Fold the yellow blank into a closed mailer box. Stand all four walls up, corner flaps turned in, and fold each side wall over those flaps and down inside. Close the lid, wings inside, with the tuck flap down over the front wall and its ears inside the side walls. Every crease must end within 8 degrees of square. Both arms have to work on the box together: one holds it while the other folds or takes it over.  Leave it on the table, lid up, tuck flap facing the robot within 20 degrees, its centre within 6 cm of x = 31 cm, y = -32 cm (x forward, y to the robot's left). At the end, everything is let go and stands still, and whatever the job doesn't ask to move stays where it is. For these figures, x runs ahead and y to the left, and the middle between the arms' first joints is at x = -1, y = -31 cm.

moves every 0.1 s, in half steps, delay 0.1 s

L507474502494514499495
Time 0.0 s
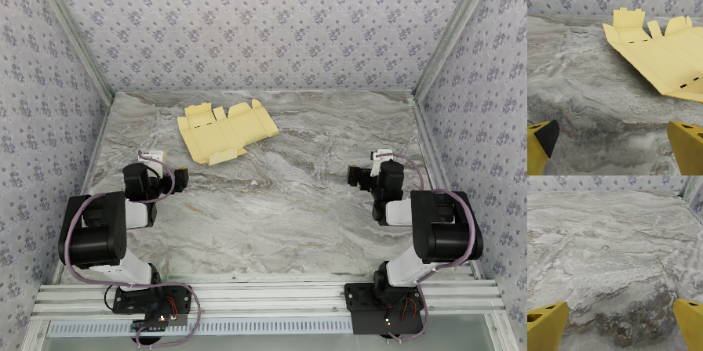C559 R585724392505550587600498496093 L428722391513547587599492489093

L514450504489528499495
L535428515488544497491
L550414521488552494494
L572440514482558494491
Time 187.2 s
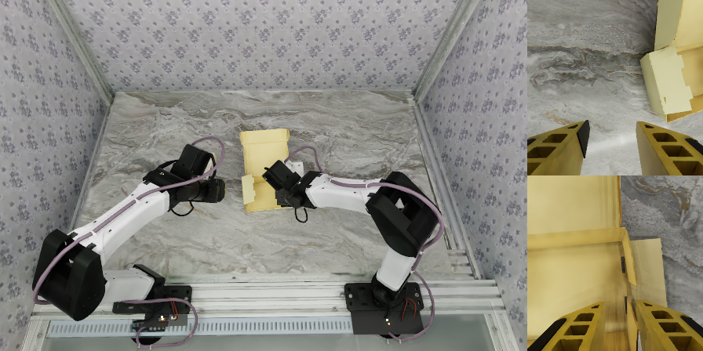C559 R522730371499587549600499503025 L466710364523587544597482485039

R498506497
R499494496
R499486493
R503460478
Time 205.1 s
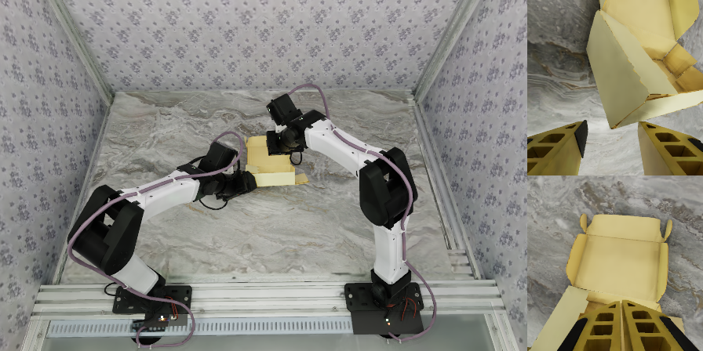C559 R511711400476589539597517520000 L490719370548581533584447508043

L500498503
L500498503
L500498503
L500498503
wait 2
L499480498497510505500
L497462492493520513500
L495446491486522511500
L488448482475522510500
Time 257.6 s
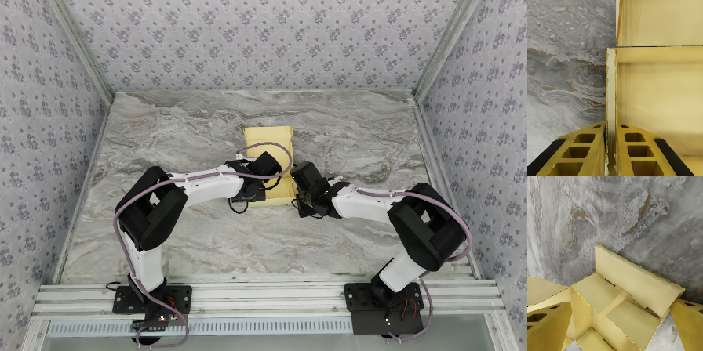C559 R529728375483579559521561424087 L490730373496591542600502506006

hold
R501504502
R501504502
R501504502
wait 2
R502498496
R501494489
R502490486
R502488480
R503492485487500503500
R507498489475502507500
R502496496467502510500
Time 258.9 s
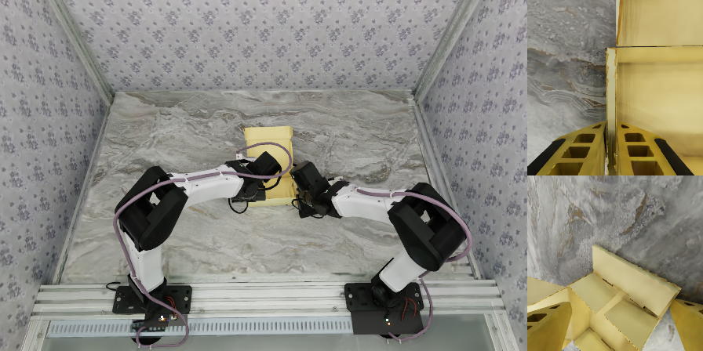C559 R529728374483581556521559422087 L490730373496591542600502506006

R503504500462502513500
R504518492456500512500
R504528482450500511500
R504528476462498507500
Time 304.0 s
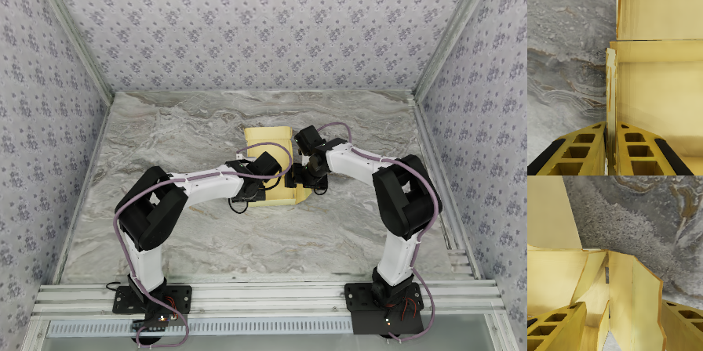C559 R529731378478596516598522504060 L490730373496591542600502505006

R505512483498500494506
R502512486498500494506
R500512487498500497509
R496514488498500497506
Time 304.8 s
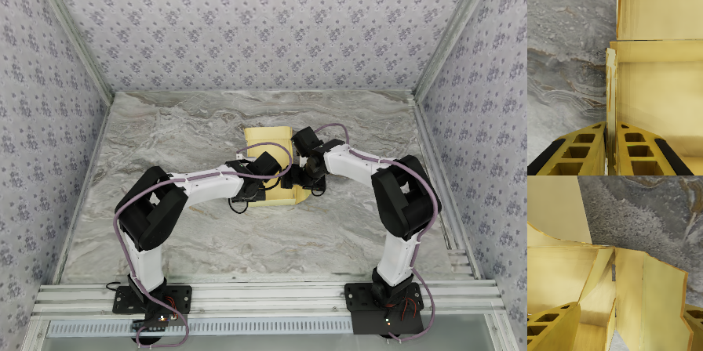C559 R528730377478596517598522503071 L490730373496591542600502505006

R500514516498498494500
R500514523498498494500
R502520516495498494500
R508526501492498493500
R512528496491498492500
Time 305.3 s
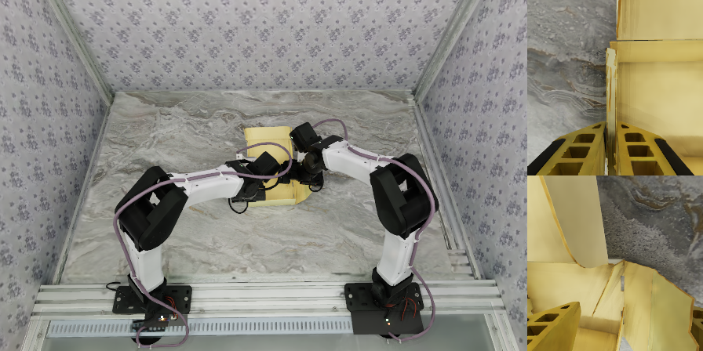C559 R526729381476595519597523504071 L490730373496591542600502505006

R513528494491498492500
R513528494491498492500
R512528493491498492500
R512522493492498493500
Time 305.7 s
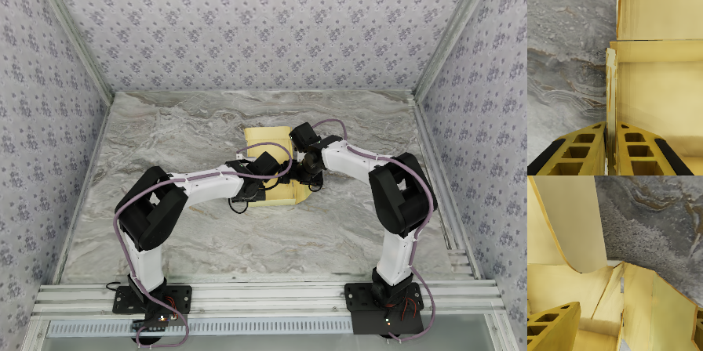C559 R526730381477596518597523503071 L490730373496591542600502505006

R515512493495498494494
R518502496498498497494
R519500498498498497489
R520500497499498498492
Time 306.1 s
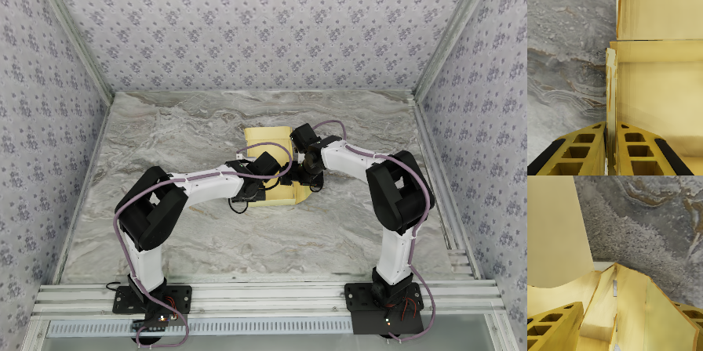C559 R528732381478596516598521504064 L490730373496591542600502505006

R517498492497498500489
R514498489498498501493
R510498487
R506498485
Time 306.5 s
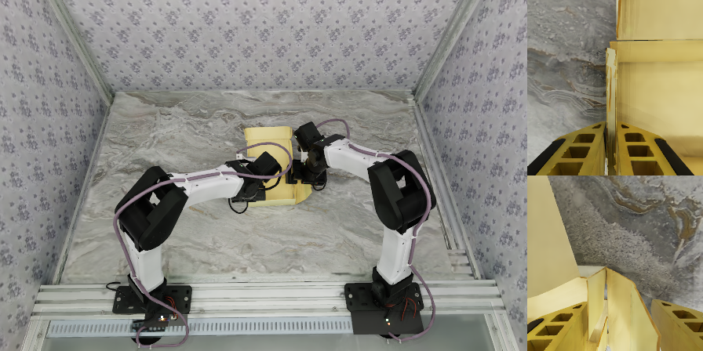C559 R530732382479596517598521504053 L490730373496591542600502505006

R505498483
R505498483
R505498483
R505498483
R503498485
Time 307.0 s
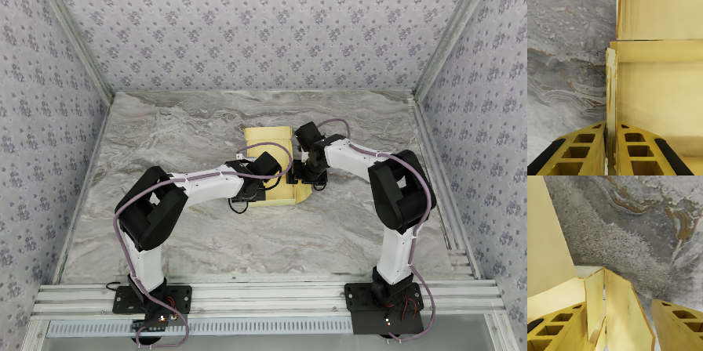C559 R531732382479596516598520504053 L490730373496591542600502505006

R501494492
R498488497
R497490500
R498496497
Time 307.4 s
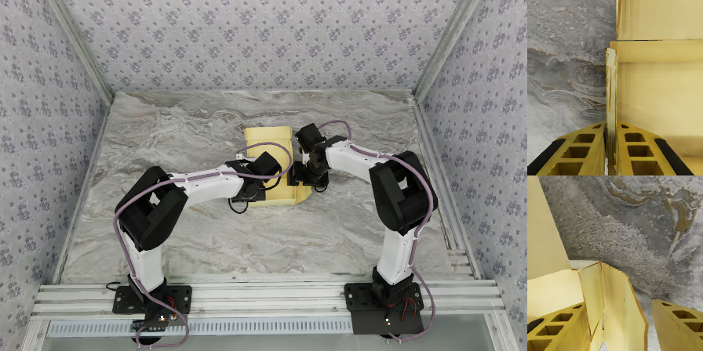C559 R531732381479596516598520504053 L490730373496591542600502505006

hold
R500504497
hold
hold
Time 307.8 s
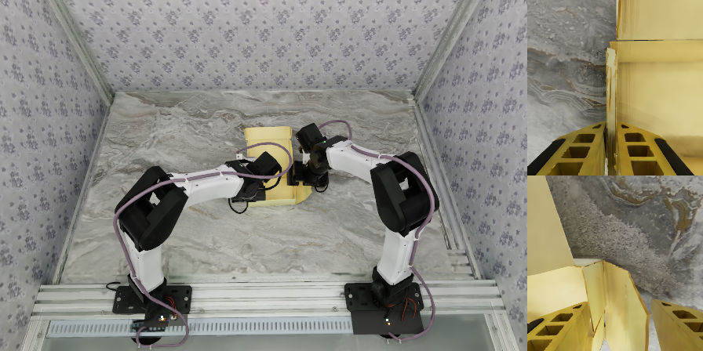C559 R531732381478596516598521505053 L490730373496591541600502505006

hold
R499498498499502498506
R498494497500504497506
R498480497500504497510
R497468500500504497506
R498454501500504497506
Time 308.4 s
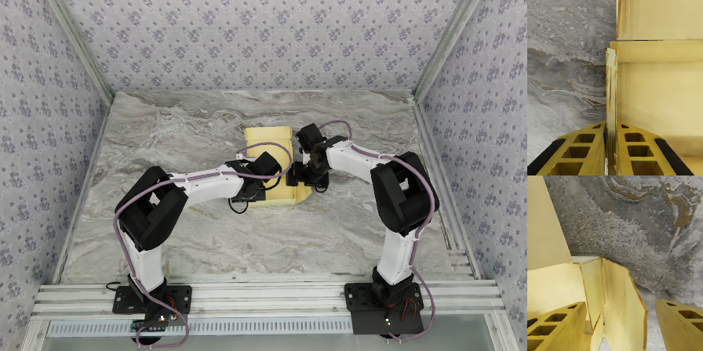C559 R531731380479597515598521504062 L490730373496591541600502505006

R495444507
R498450507505518496505
R501464502503532495500
R505478496501542494500
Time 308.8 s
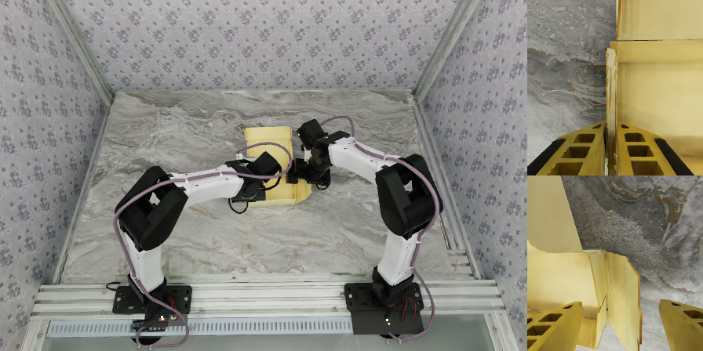C559 R532726379480597514598520501068 L490730373496591541600502505006

R506484495499548493500
R509488493498550491505
R513490490500552490505
R514492489500554490505
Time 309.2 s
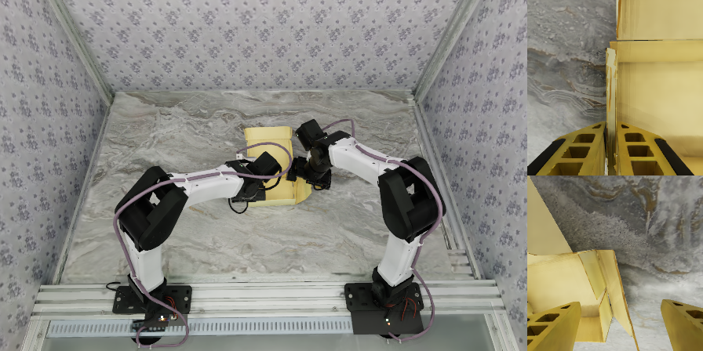C559 R533725378484597516596519480071 L490730373496591541600502505006

R513492487498554488500
R515502490500540490500
R515510493500526490500
R513510497501516492500
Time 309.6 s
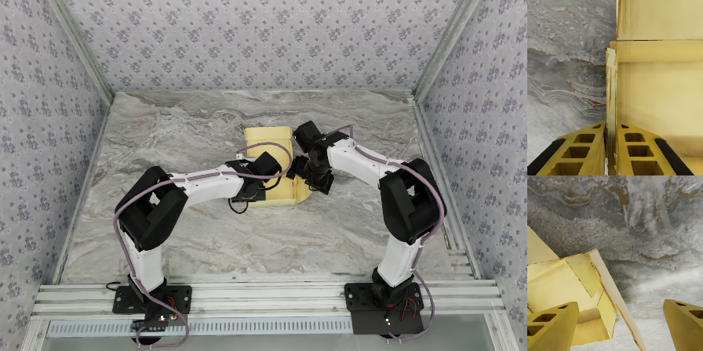C559 R534724376489598517590517461074 L490730373496591541600502505006

R508506501502510493500
R507502502504506492500
R505502503504506492500
R505502503504504492500
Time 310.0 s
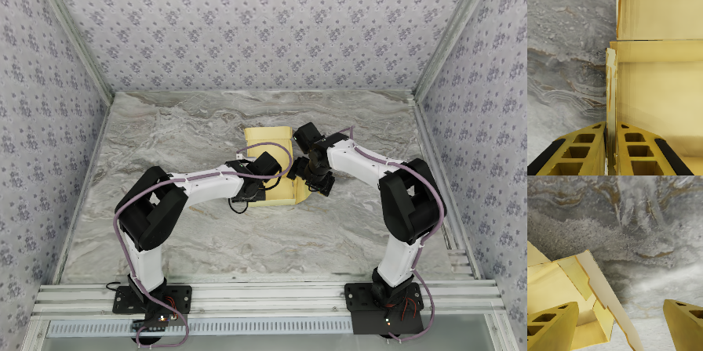C559 R534725376490598516589516457074 L490730373496591541600502505006

R505502503504504492500
R504502502503502495500
hold
hold
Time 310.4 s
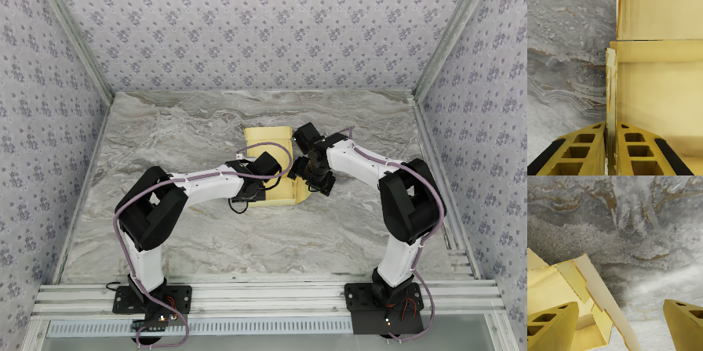C559 R535725376493598518589514456074 L490730373496591541600502505006

hold
hold
hold
hold
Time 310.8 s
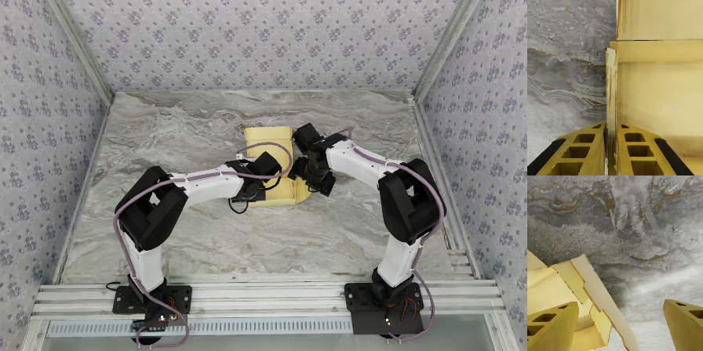C559 R535725376494598518589514456075 L490730373496591541600502505006

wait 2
R498502507
R497506510
R500508510
R499510508
R499512508
R499516508
R499518508
R499518508
R498520507
R497520505
R494522502
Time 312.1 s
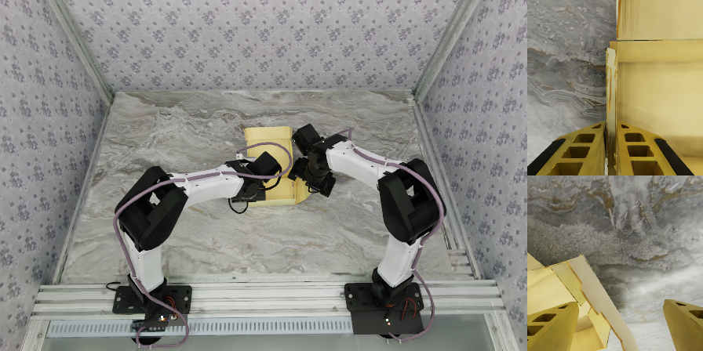C559 R536726376494598518589514456075 L490730373496591541600502505006

R492520503
R492518503
R494516505
R494516505
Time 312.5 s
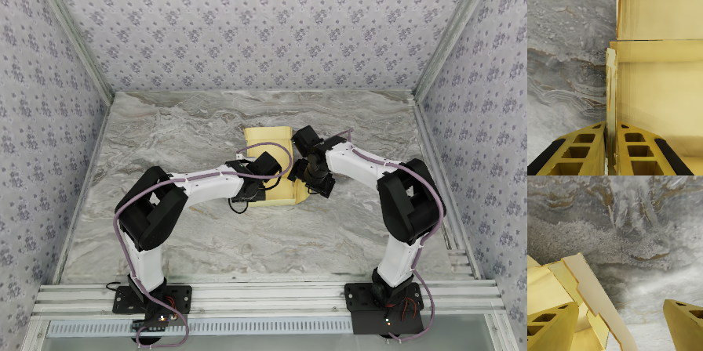C559 R535727375494598518589514457075 L490730373496591541600502505006

R495514507
R497514505
R497514505
R497512502
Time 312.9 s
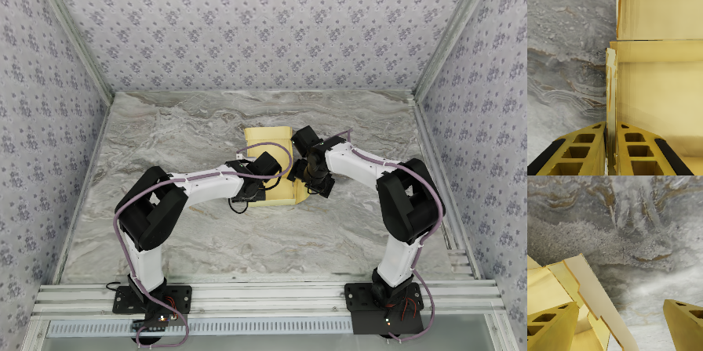C559 R535728376494598518589514456075 L490730373496591541600502505006

R498508501
R498506501
hold
hold
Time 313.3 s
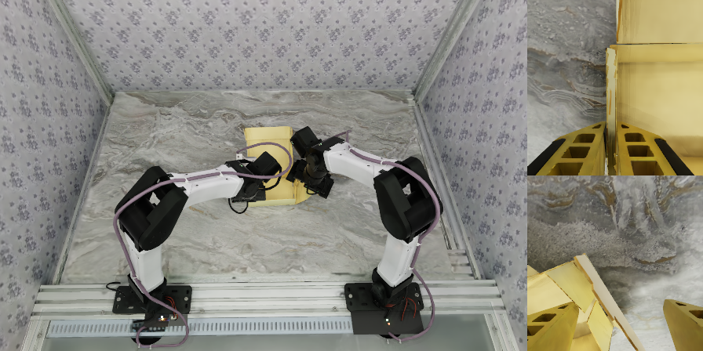C559 R535728376494598518589514456075 L490730373496591541600502506006

hold
R500502497
R502504496
R501506494
R501506492
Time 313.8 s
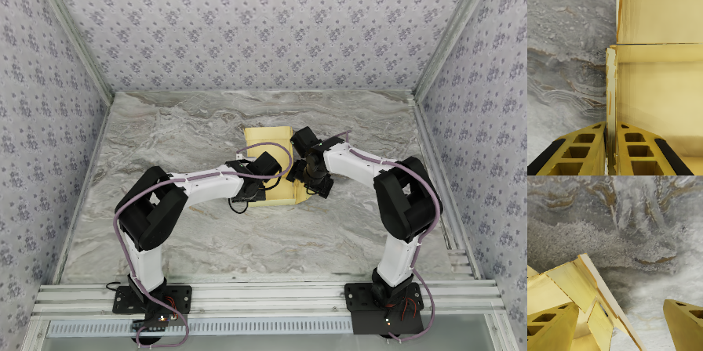C559 R535729376494598518589514456075 L490730373496591541600502506006

R501504494
hold
hold
hold
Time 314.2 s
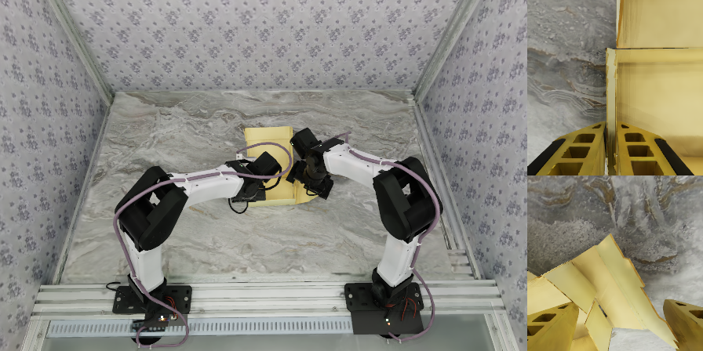C559 R535729376494598518589514456075 L490730373496591541600502506006

hold
R502500496
R502500496
R500498497
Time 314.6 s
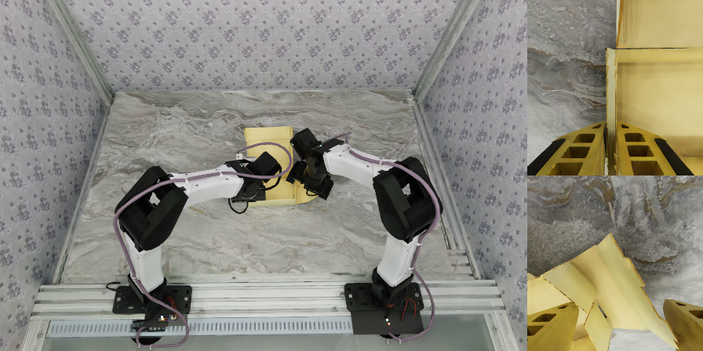C559 R535730376494598518589514456075 L490730373496591541600502506006

R499496498
R500494500
R500496500
R498496501
R498494501
R498494501
R498494501
R498496501
R497496502
R498496501
R498496501
R500496503
R500496503
R498496501
R498496501
R498496501
R498496501
R498496501
R498496501
R500492500500502500509
R500488500500502500509
R503476500500500500507
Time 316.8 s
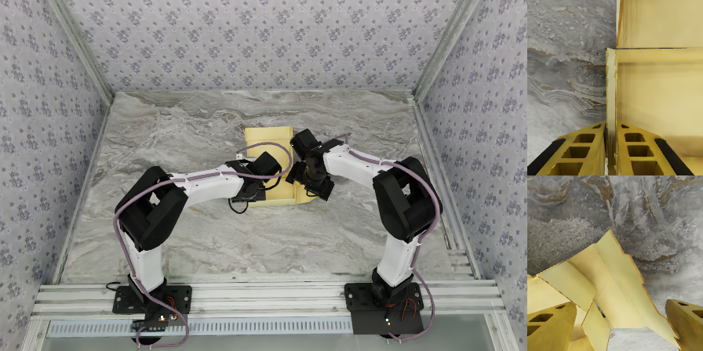C559 R535730375494598518589514456081 L490730373496591541600502506006

R503464500
R506454501
R511450501
R517468505503486500500
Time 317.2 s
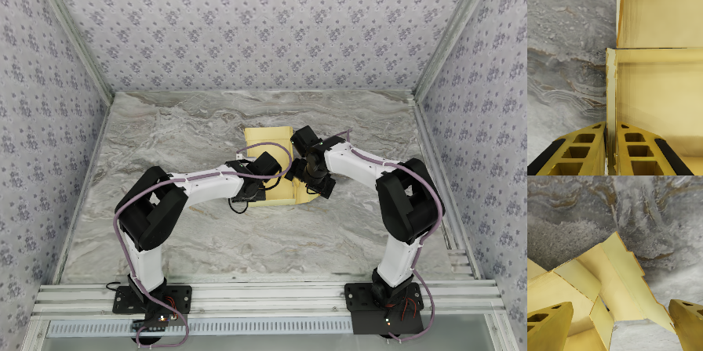C559 R534726376493598519589515456085 L490730373496591541600502506006

R523484510504472502500
R524498514507460502493
R528506519507454502493
R525512519508448504492
